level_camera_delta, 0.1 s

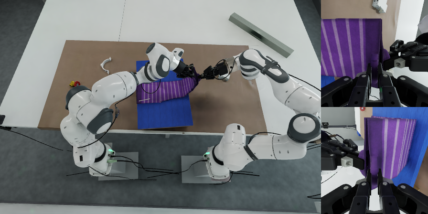R 258 928 612, -90 39 -19, 38 92 6, 12. L 210 919 614, 75 67 -4, 67 -74 5, 12. Camera 1182, 1 92 40, 100 -1 0

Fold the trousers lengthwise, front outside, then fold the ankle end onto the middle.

R465487497498504491489 L454493487500502491488
